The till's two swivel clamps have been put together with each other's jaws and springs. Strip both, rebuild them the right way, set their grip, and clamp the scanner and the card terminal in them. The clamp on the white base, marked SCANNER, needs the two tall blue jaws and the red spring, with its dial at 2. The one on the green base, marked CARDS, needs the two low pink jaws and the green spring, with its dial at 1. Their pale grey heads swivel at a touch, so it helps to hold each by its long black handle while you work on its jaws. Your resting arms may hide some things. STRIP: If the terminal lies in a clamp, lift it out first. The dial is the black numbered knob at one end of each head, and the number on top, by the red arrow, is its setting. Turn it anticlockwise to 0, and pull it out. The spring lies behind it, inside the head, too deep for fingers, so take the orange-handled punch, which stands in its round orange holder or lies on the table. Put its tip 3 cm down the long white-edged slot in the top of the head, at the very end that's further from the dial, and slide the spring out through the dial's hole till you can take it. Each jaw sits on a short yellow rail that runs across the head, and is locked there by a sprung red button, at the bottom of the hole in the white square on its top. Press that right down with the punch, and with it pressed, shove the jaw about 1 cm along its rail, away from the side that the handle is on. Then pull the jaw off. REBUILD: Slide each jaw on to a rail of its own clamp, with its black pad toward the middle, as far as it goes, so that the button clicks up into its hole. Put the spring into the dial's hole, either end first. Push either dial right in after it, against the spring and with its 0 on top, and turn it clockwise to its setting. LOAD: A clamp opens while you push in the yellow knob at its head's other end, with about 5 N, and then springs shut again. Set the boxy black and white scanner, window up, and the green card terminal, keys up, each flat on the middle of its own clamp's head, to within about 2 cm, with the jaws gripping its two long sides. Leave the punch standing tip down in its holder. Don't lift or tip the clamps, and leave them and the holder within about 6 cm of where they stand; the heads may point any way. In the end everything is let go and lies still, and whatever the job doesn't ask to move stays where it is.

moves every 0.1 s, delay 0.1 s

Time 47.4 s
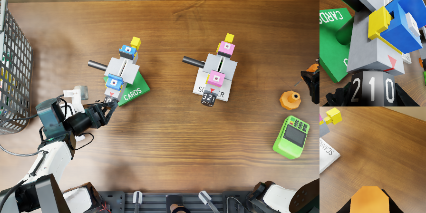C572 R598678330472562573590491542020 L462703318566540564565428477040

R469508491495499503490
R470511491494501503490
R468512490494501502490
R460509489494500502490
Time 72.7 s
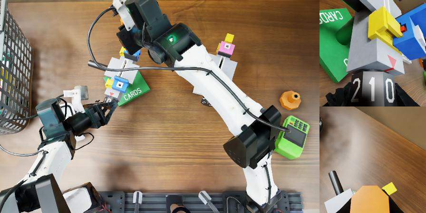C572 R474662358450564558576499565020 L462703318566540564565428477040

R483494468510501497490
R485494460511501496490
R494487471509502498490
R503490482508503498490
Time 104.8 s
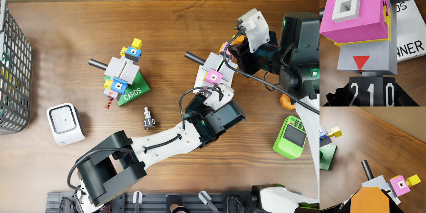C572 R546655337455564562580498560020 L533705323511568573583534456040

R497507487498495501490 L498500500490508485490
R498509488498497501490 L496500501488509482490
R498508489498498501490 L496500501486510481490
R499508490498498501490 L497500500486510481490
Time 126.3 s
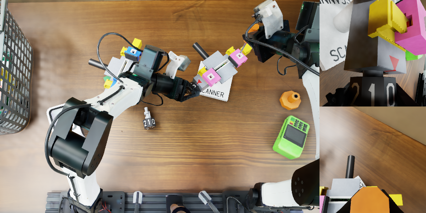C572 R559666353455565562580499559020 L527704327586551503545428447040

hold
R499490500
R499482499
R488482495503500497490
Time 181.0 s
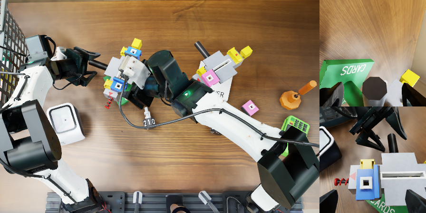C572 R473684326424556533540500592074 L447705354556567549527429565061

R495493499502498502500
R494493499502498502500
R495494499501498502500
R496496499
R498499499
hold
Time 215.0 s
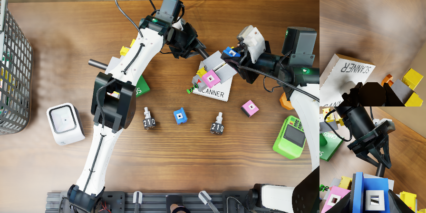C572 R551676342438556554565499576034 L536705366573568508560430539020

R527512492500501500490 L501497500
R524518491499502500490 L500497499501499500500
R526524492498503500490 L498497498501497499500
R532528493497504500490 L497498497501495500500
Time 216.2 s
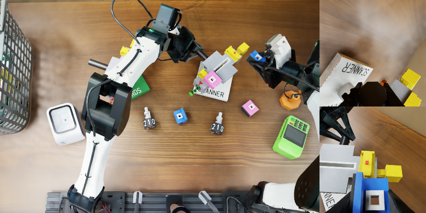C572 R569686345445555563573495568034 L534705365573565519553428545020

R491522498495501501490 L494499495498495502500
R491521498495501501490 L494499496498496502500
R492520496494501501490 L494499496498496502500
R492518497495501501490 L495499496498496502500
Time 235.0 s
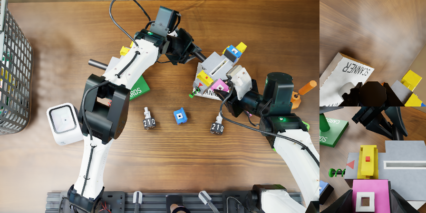C572 R543693326442554561572499570040 L532705364571568521553430548020

hold
hold
hold
R505498490500499500490
R510496481500497500490
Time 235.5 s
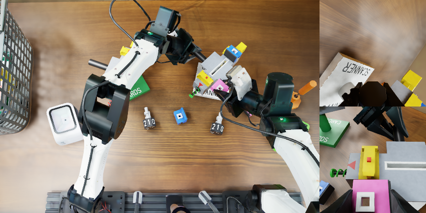C572 R544694325441555560572500570040 L532705364571568521553430548020

R494492478501493499490 L500500500500500500536
R474490480503488499490 L500500500500500500536
R463493481502487499490 L498502501499499501521
R459495485500489500490 L496507502499498503500
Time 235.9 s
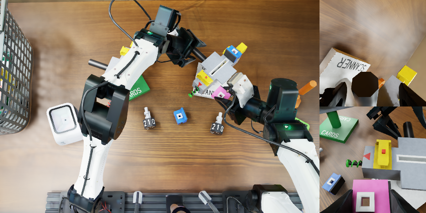C572 R537690317435554554563498578040 L533702363574565519551428547056

R458497489499492499490 L496509503499497504500
R458497494498495499490 L496509503499497504500
R473496501 L496509503500497504500
R473494506499501499490 L493503502500498503500
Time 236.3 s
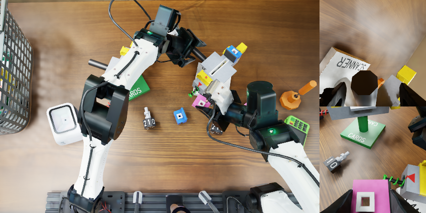C572 R525691311430556545554500584040 L533703364572566520552429548056

R467490510501500500490 L489497499
R458487510502498500490 L486491497
R471487511 L490489498
R470488513501501500490 L485482498502499500506
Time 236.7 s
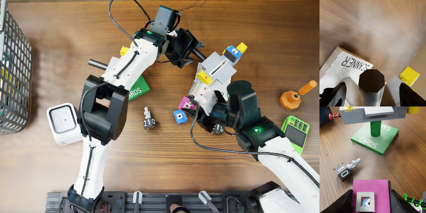C572 R514691311429557541550500587040 L532701363572567520552430548058

R464486515502501500490 L479479497501498500506
R455485514502499501490 L475476495500497501500
R468487513 L480483496
R468488515502500501490 L476483495501497501500
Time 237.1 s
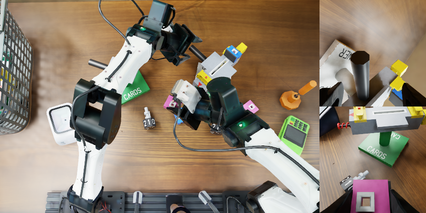C572 R504690312427557538546500589040 L527692362571566523550429549062

R462487516502499501490 L470484493500495501500
R453486517502497501490 L463481493499493501500
R465487514 L470484496500494501500
R468488517502498501490 L468488495499495501500
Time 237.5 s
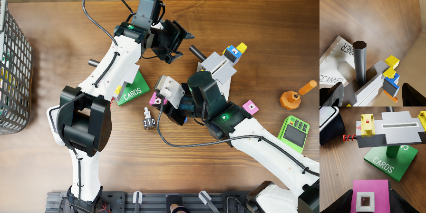C572 R493688314426558534541500591040 L519685361570566527548428550062

R466488520502497501490 L463494492498495501500
R459489521502495500490 L456495491497494501500
R469493513501496500490 L467496493499496501500
R476497509502497501490 L468496492500497501500
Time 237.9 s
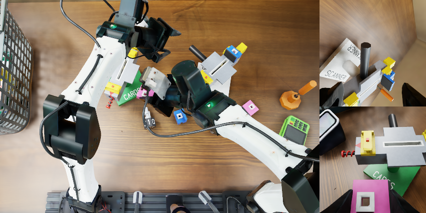C572 R484687320425558531538500592040 L507680360567567532544429555062

R480500508502498501490 L466499489499498501500
R478503509502497501490 L456500488498497500500
R481499508502498501490 L467500492
R482498508503498502490 L469500490500499499500
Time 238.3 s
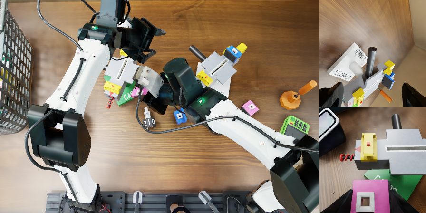C572 R482690321425559529537501593040 L495678359565568536542430558062

R482498507503499502490 L468503487499500499500
R481501508503499502490 L460504486499499499500
R483500506 L470503490
R484499507 L471504489500500499500
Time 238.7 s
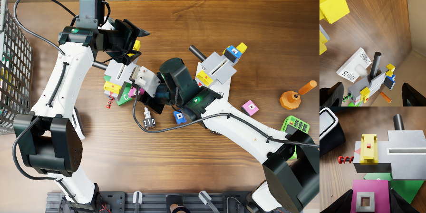C572 R480692321424559529536501593040 L484678357563568538540430559062

R484497508 L469507487499500499500
R483499509 L460509486499498499500
R485498508 L471507489
R485497508 L472508488500500498500
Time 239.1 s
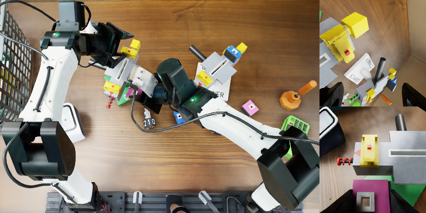C572 R478694322424559528535501594040 L473679355560568541537430561062

R483495509 L470510487500500498500
R482495509 L461514486499499498500
R484496509 L473511489
R487496508 L475513489501500498500
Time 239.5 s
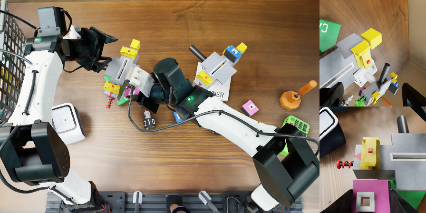C572 R476694322424558528534500594040 L461681353559569543535431563062

R489495508 L474516488501500498500
R490494507 L464520487500498498500
R490494507 L474514491
R490494507 L480518492501499498500
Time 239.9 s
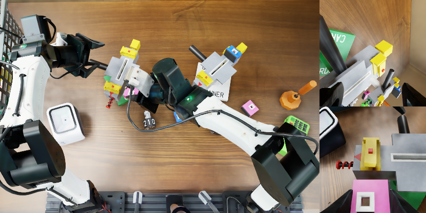C572 R475694323424558528534500594040 L451684351557569545532431565062

R492496506 L484522492500499498500
R496499504 L482525491499498497500
R498500502 L483522492500498498500
L487521493
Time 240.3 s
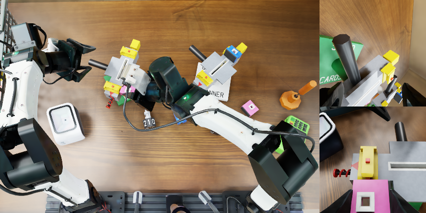C572 R473693324424557530536499593040 L445689350555568548530430565062

L492520493499499497500
L495519494499499497500
L497520494498499497500
L497519494498499497500
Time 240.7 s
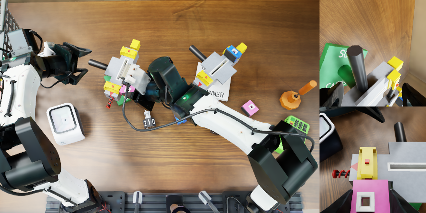C572 R473693324424557530536499593040 L443692350553568550529430565062

L496519494498499497500
L496520493497499496500
L497518494497499496500
L499516494497499496500
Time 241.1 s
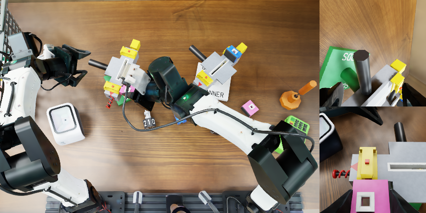C572 R473693324424557530536499593040 L441693350553568551529429565062

L501515495497500496500
L501515494497500496500
L501514495497500496500
L501514495497500496500
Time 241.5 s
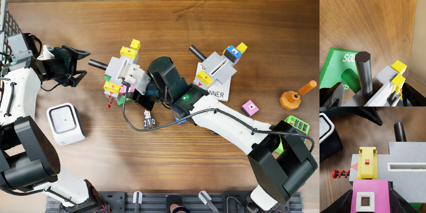C572 R473693324424557530536499593040 L441694349553568551528429565062

L501512496497500497500
L501509497498500498500
L500506498
L500502500
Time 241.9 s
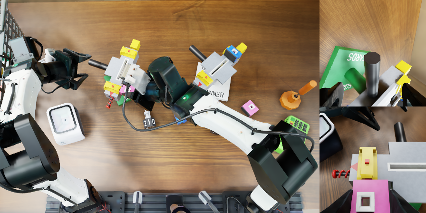C572 R473693324424557530536499593040 L441697348554568550526430566062

hold
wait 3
L504506505
L508510509
L509511506
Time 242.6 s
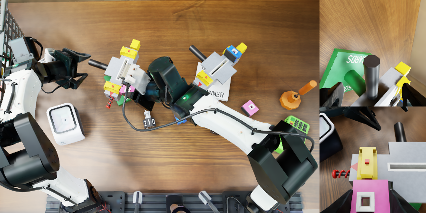C572 R473693324424557530536499593040 L441699351554567552526429565062

L511512504
L512510505
L511510506
L510509503
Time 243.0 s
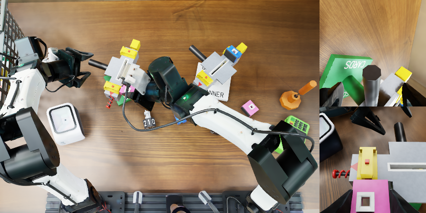C572 R473693324424557530536499593040 L443701353555566551525428565062

L509509503
L508508503
L508509504
L508510504
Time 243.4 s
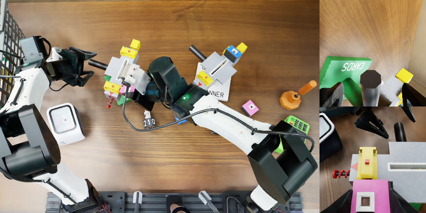C572 R473693324424557530536499593040 L445702354555566551525428565062

L507508502
L505506500
L503504500
L503504500
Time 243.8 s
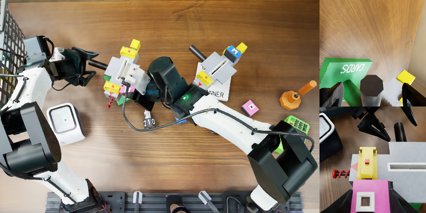C572 R473693324424557530536499593040 L446703354555566551524429566062

L503504500
L503504500
L502503500
L501502500
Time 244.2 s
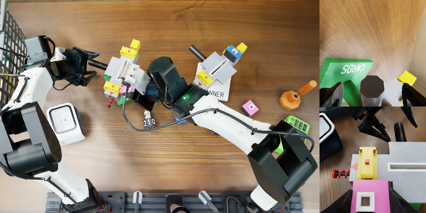C572 R473693324424557530536499593040 L446704354555567550526429566062

hold
hold
hold
L501500500500500499460
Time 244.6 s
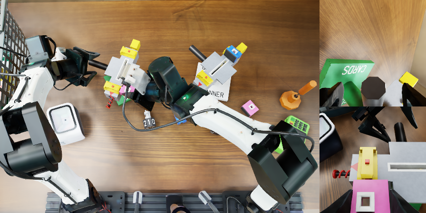C572 R473693324424557530536499593040 L446704354554568550526430566062

L501500500500500499460
L501500500500500499472
L501499500501500499492
L501499499500501499494
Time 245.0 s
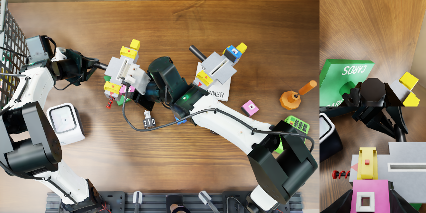C572 R473693324424557530536499593040 L446704354554567550526430566020

L501500499500501499494
L500499499500501499495
L500499499500500499504
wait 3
R498500501
R496500501
R495501502
R495501502
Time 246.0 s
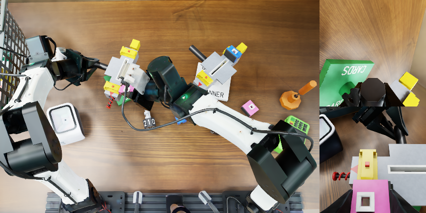C572 R472692325423557530535499594040 L446704354554567551526430566020

R496502503
R494501503
R495501503
R495502503
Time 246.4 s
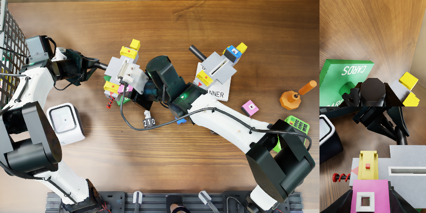C572 R472692325424557530536499593040 L446704354554567551526430566020

R495502502
R495501502
R495502502
R494502502
R494502502
R495501502
R495502502
R494502502
R494501502
R495502502
R494502502
R495503502
R495504502
R496504501
R496505501
R497503501
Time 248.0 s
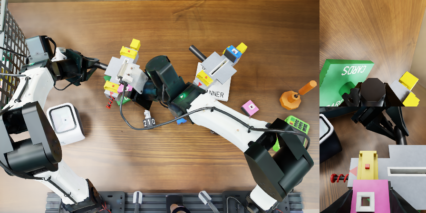C572 R471694325423557530535498594040 L446704354554567551525430566020

hold
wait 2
R496501502
R491501504
R488501505
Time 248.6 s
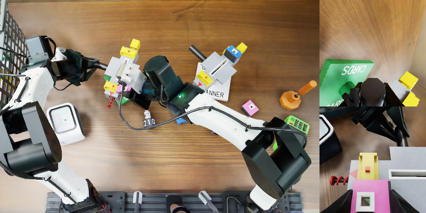C572 R469693326423556530535498594040 L446704354554567551525430566020

R488502505
R488501505
R489502505
R489502505
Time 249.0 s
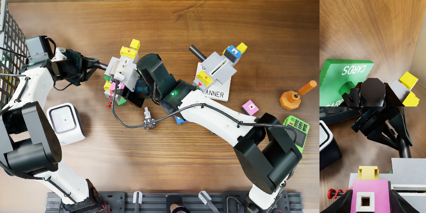C572 R465693328422556529534499594040 L446704354554567551525430566020

R488502506
R487502506
R486502506
R488502504
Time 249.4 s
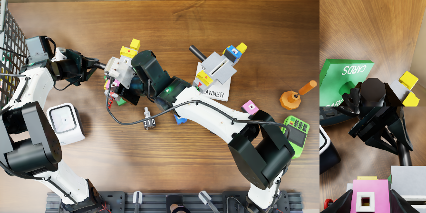C572 R462693329423557529535499594040 L446704354554567551525430566020

R491502502
R491502500
R491502500
R491502500
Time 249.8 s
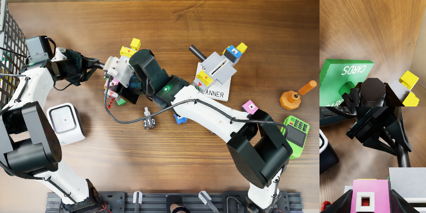C572 R462693330424557530536499593040 L446704354554567551525429566020

R491502500
R491502500
R491502500
R491502500
R494502499
R496503498
R498503497
R501503496
R503503495
R505503495
R504503494
R504503494
R504503494
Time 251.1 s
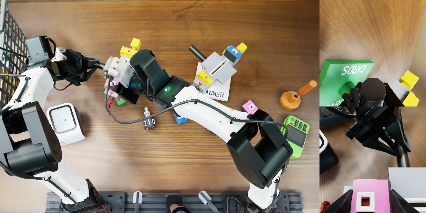C572 R462693330423557530536499593040 L446704354554567551525429566020

R504503494
R504503494
R504503494
R504503494
R504503494
R504504494
R504503494
R504503494
R504503494
R504503495
R500503496
R496503497
R497503497500500499522
R497503497500500499522
R497503498500500499514
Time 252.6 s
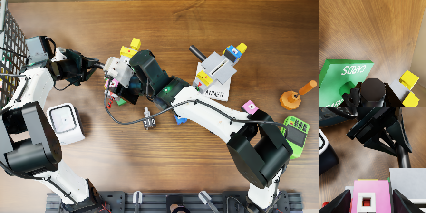C572 R461693329423557529535499594060 L446704354554567551525429566020

R500503501
R502504503
R502503502
R507493500
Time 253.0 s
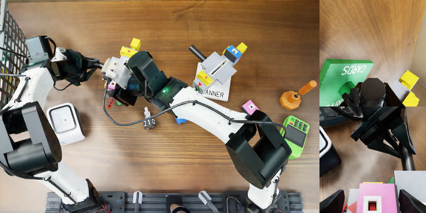C572 R461694329423557529535499594060 L446704354554567551525429566020

R512483498
R521470493500503500523
R527453489502505502523
R537452486503507504512
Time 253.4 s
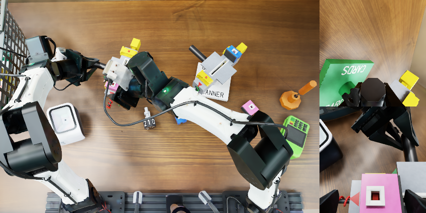C572 R463690326425559529536500593083 L446704354554567551525429566020

R546468484502509502500
R551490485499510500500
R539501490498508498500
R539503491498507499500
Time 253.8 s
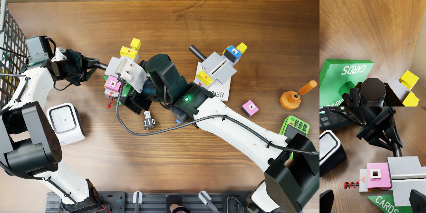C572 R475681322425556536542499591084 L446704354554567551525429566020

R543503490499507499500
R551503488499507499500
R538499491500506500500
R538501490500505500500
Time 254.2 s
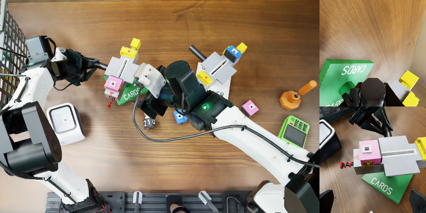C572 R487681320428556540548499588084 L446704354554567551525429566020

R542507489499505499500
R550509488499505499500
R537506489
R535508487499502500500
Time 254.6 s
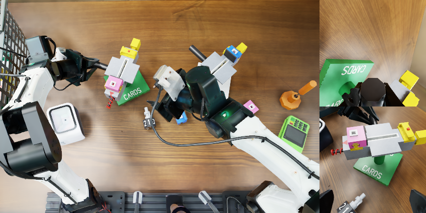C572 R499681318431556546555498584084 L446704354554567551525429566020

R538512485499501500500
R546514484499502499500
R534510486
R532511486499500500500
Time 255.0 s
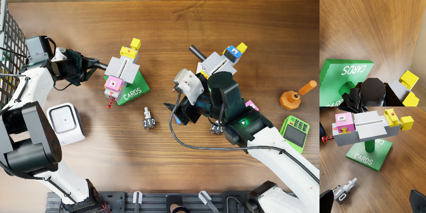C572 R511683317434556549559498581084 L446704354554567551525429566020

R535514485499500500500
R543518484498501499500
R530513485
R529513486500498500500
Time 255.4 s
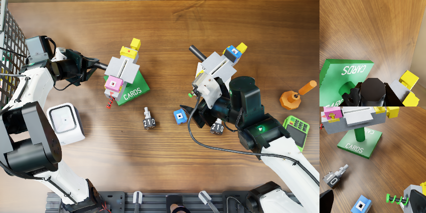C572 R523685315436557552563499578084 L446704354554567551525429566020

R533516485499499500500
R540520484499500500500
R527515485
R525515485500497500500
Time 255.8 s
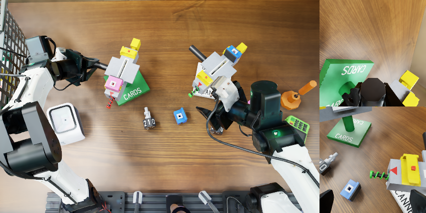C572 R535689315439557555566498575084 L446704354554567551525429566020

R529517485499498500500
R536520485499499500500
R524516486
R522516486501497501500
